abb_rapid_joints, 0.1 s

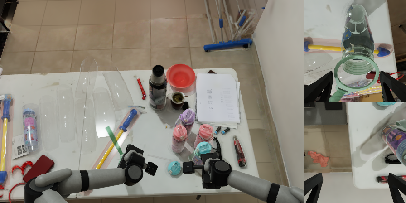R joints -53 73 -75 -141 -6 59 -58, 297 -185 229, -3 -1 -100, 100 -2 -3, 89. L joints -65 50 -91 -128 -42 58 -81, 350 150 228, 13 33 -94, -93 37 0, 67. Camera 20 31 1354, 48 1 -88, 0 -100 -1
T_ROB_R: MoveAbsJ [-53.5,72.9,-74.9,-140.9,-5.9,58.9,-57.8], vmax, fine, tool0;
T_ROB_R: g_MoveTo 89.2;
T_ROB_L: MoveAbsJ [-65.3,49.7,-91.3,-128.0,-41.6,57.8,-81.2], vmax, fine, tool0;
T_ROB_L: g_MoveTo 66.5;

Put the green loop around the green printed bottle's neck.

T_ROB_L: MoveAbsJ [-64.1,50.4,-90.4,-127.6,-41.1,56.4,-80.0], vmax, fine, tool0;
T_ROB_L: g_MoveTo 59.7;
